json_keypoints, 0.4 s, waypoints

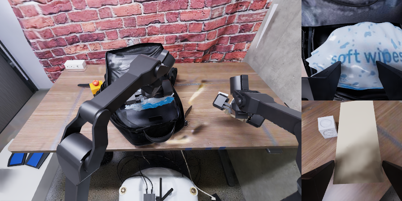R 410 -351 122, 47 -43 -77, -66 -75 1, 78. L 430 54 199, 48 16 -86, 30 -95 -1, 52. Camera 0 30 625, 70 1 -72, 0 -100 -1
{"right": {"points": [353.6, -299.2, 213.9, 442.9, -314.7, 121.3, 378.0, -387.6, 122.4]}, "left": {"points": [372.2, 35.0, 303.0, 440.7, 19.8, 199.2, 419.1, 88.3, 199.7]}}

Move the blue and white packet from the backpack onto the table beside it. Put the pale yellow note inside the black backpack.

{"right": {"points": [347.8, -244.5, 252.8, 434.0, -224.0, 159.8, 407.3, -311.4, 160.7]}, "left": {"points": [315.4, 138.4, 304.8, 386.6, 122.0, 204.0, 372.2, 186.0, 204.8]}}
